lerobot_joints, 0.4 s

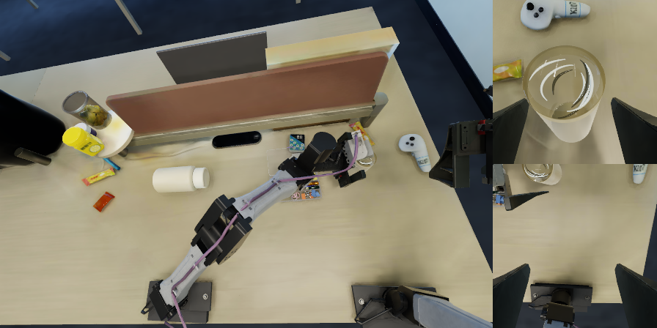R joints -11 85 110 -88 -7 -11, 273 -348 315, 46 3 -89, 4 -100 -2, 87. L joints -49 150 118 14 34 11, 379 -270 87, 9 -96 -25, -100 -9 -1, 86. Camera 149 -11 715, 37 14 -92, -1 -99 -15
{"right_j1.pos": -10.5, "right_j2.pos": 85.5, "right_j3.pos": 109.8, "right_j4.pos": -87.8, "right_j5.pos": -6.6, "right_j6.pos": -11.0, "right_grip.pos": 100, "left_j1.pos": -49.3, "left_j2.pos": 149.7, "left_j3.pos": 118.3, "left_j4.pos": 14.2, "left_j5.pos": 33.9, "left_j6.pos": 10.6, "left_grip.pos": 99}

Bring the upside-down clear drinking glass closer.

{"right_j1.pos": -10.5, "right_j2.pos": 85.5, "right_j3.pos": 109.8, "right_j4.pos": -87.8, "right_j5.pos": -6.6, "right_j6.pos": -11.0, "right_grip.pos": 99, "left_j1.pos": -50.1, "left_j2.pos": 153.5, "left_j3.pos": 123.1, "left_j4.pos": 11.9, "left_j5.pos": 32.8, "left_j6.pos": 10.1, "left_grip.pos": 100}
